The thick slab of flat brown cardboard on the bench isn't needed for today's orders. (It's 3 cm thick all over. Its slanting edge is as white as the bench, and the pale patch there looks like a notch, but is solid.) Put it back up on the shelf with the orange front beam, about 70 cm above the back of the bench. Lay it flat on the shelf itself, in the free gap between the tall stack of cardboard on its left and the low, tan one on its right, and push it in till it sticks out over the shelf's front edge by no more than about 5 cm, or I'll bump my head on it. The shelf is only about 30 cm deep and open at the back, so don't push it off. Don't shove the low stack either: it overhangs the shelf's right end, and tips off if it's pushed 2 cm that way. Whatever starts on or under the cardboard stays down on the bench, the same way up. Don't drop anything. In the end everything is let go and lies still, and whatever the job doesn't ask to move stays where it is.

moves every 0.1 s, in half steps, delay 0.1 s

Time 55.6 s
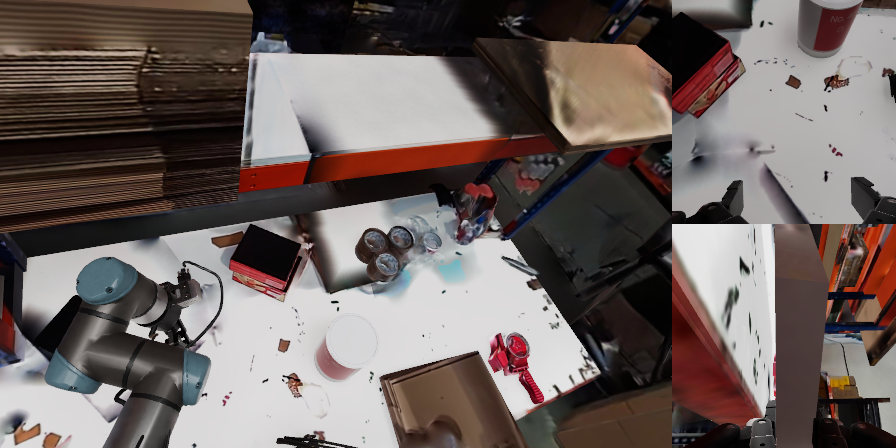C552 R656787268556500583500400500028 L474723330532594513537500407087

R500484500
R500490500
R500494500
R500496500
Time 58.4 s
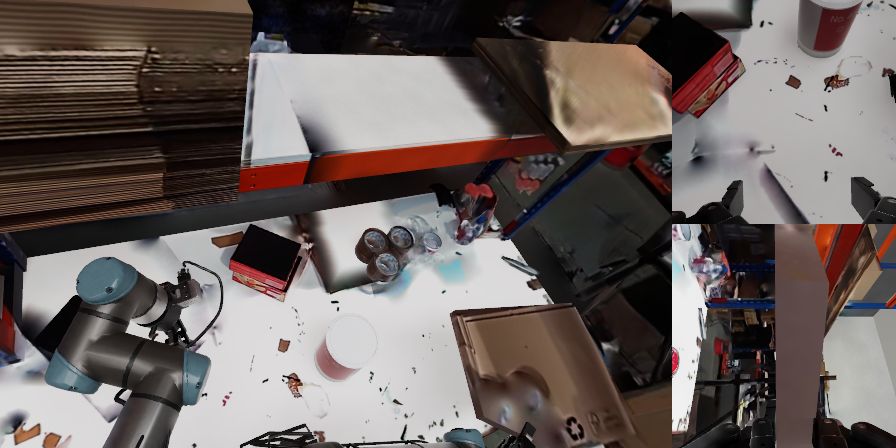C552 R667704285567492574495400494028 L474723330532594513537500407087

R462276559505488497490
R459276560506488496490
R457278560506486496490
R455278559506486496490
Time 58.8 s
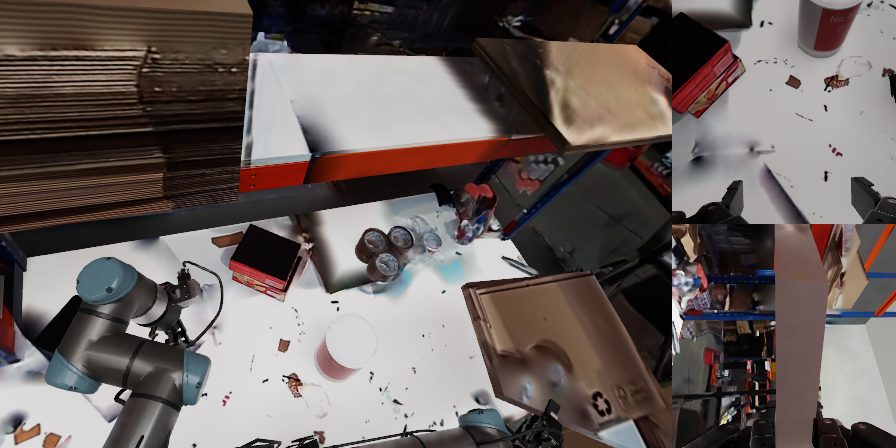C552 R663674293563489577494401492028 L474723330532594513537500407087

R453280560504486495490
R447284565503484497490
R443288570503484497490
R431298581503482497490
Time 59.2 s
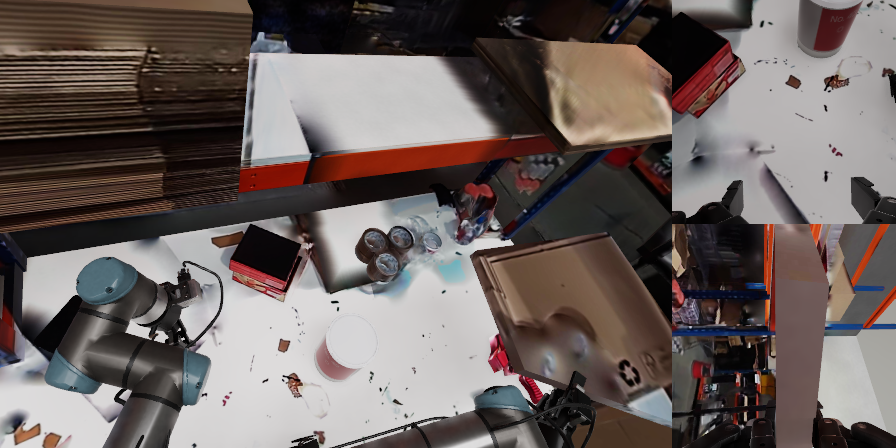C552 R658651300558487580493401490029 L474723330532594513537500407087

R425310589503480499490
R410328601503478499490
R401344611501476498490
R389366621500476500490
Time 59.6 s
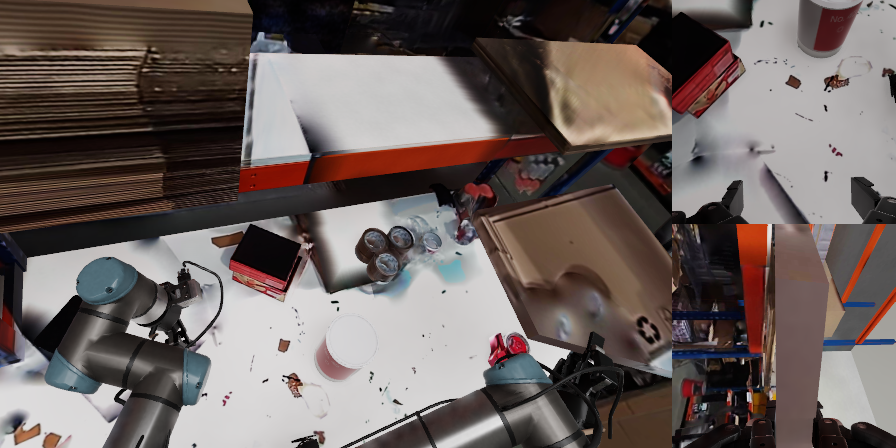C552 R648626312550486585493401488029 L474723330532594513537500407087

R378386628498474499490
R370410634497474501490
R364430639496472501490
R358452639496472501490
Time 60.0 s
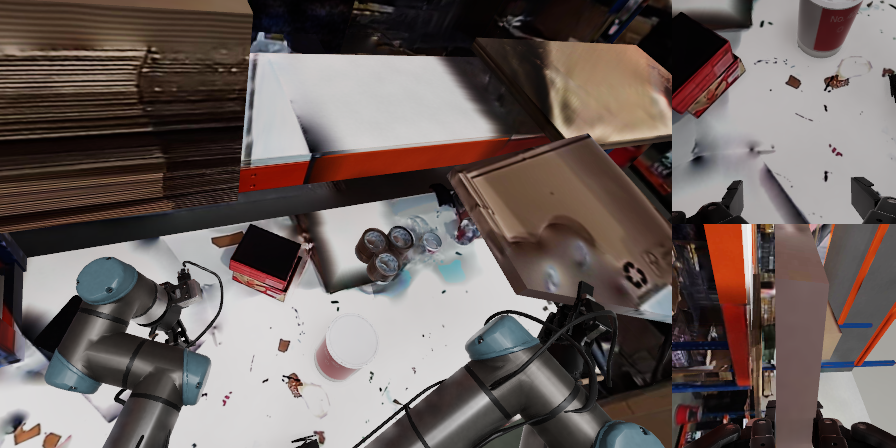C552 R634613328541487590495401488029 L474723330532594513537500407087

R357468641496472501490
R355486640496472501490
R355498640493472502490
R353506639493472502490
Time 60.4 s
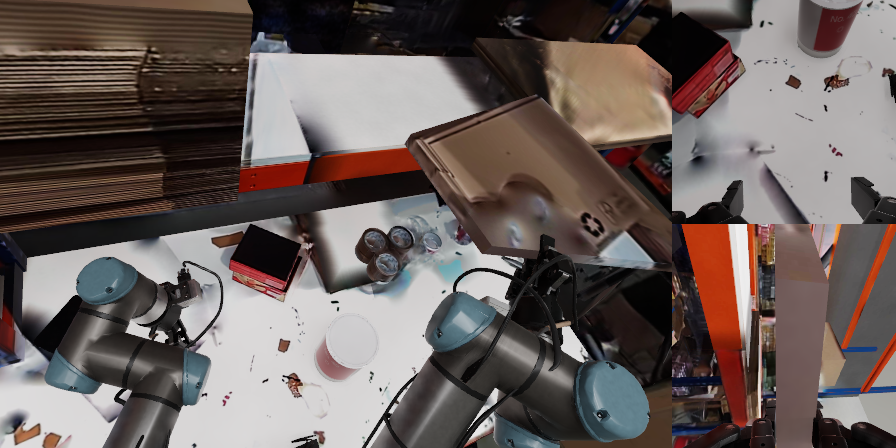C552 R619610343531488594496401489029 L474723330532594513537500407087

R353512639493472502490
R353514639493472502490
R353518639493474502490
R353518641493474502490
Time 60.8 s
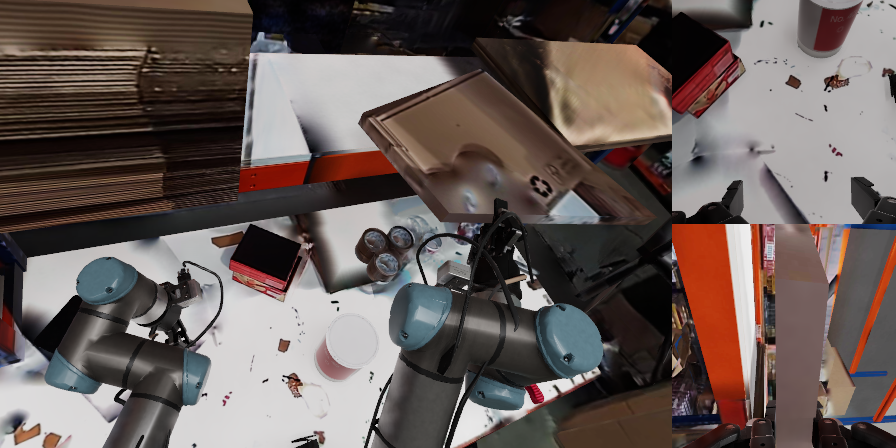C552 R602611360520491598498400492029 L474723330532594513537500407087

R353518641495474503490
R358518637495474503490
R362516634495474503490
R377514618495476503490
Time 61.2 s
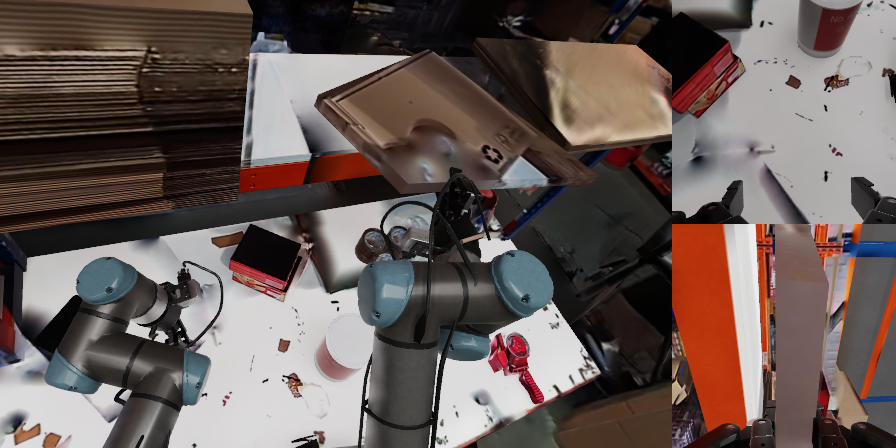C552 R582614378508495600500400494029 L474723330532594513537500407087

R392512604496480501490
R417508580497484501490
R438506560497488501490
R460502539500492500490
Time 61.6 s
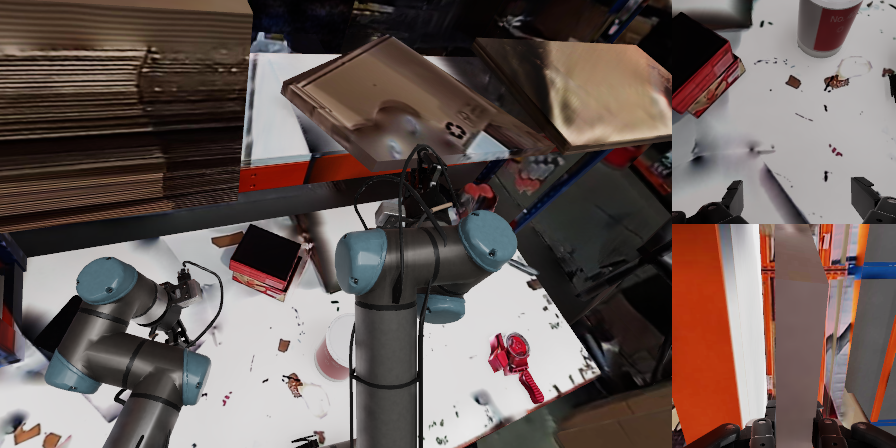C552 R571615389501496600501400496029 L474723330532594513537500407087

R475500524
R487500515
R493498508
R496498505
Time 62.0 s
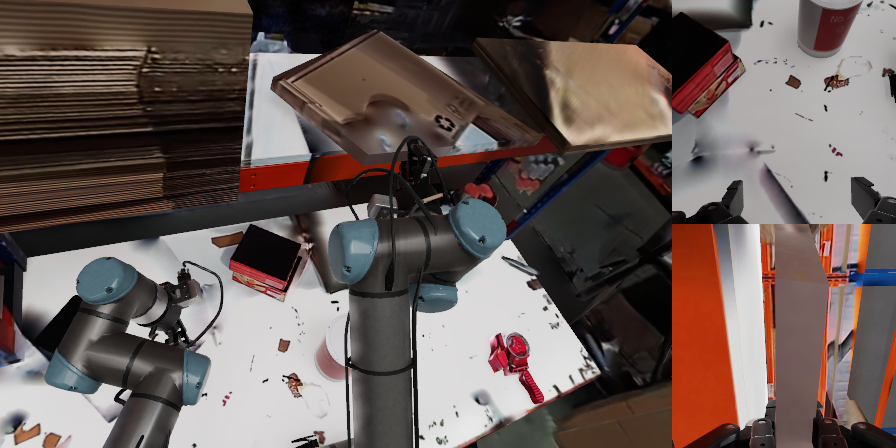C552 R568616392498497600501400497029 L474723330532594513537500407087

R497498503
hold
hold
hold
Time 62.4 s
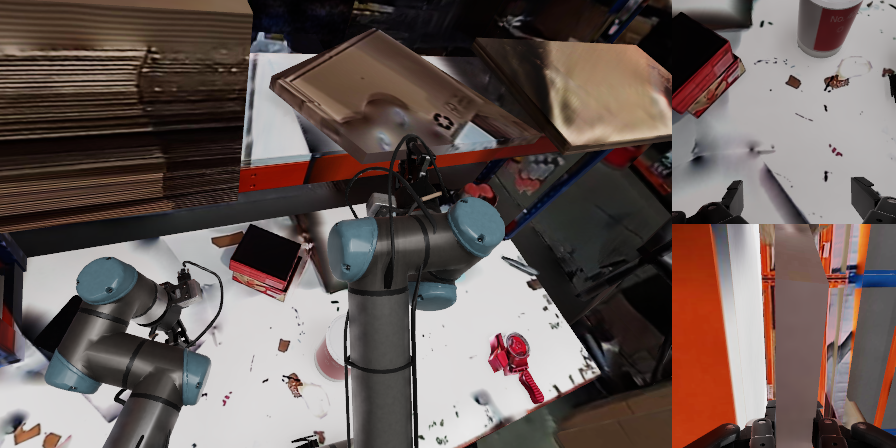C552 R567615393498496600501400496029 L474723330532594513537500407087

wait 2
R499506504
R498512508
R494526519
R491540529498502499490
R488542530
R488542530
